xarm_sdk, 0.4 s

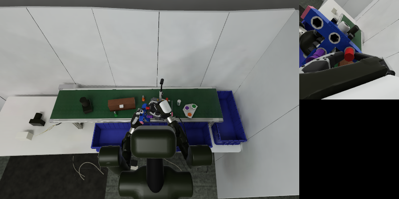R 359 32 268, 19 92 -34, 74 9 66, 18, tips -5 127 169, -7 165 175, -15 118 112, -34 121 109, -54 124 107. L 329 103 248, -5 -25 97, 97 -24 -1, 22, tips 5 131 166, 8 174 170, 20 125 109, 38 127 108, 58 129 106. Camera -161 9 1270, 51 2 -86, -1 -100 -2
right.set_servo_cartesian([358.7, 32.3, 268.5, 117.0, -42.0, 149.7])
right.set_gripper_position(152)
right.move_thumb(-4.7, 126.9, 169.5)
right.move_index(-7.3, 164.5, 174.7)
right.move_middle(-14.9, 118.4, 111.5)
right.move_ring(-34.2, 120.8, 109.1)
right.move_little(-54.0, 123.7, 107.4)
left.set_servo_cartesian([329.4, 102.8, 247.6, -0.7, 15.0, -103.9])
left.set_gripper_position(185)
left.move_thumb(5.5, 130.6, 166.3)
left.move_index(7.7, 173.6, 170.2)
left.move_middle(19.5, 124.9, 108.6)
left.move_ring(38.2, 126.6, 108.4)
left.move_little(57.7, 129.1, 105.7)

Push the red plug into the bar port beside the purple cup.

right.set_servo_cartesian([352.3, 7.9, 279.1, 116.9, -41.9, 149.8])
right.set_gripper_position(0)
right.move_little(-53.9, 123.7, 107.3)
left.set_servo_cartesian([329.2, 103.3, 247.8, -0.8, 14.9, -103.4])
left.set_gripper_position(0)
left.move_thumb(5.5, 130.4, 166.3)
left.move_index(7.6, 173.5, 170.2)
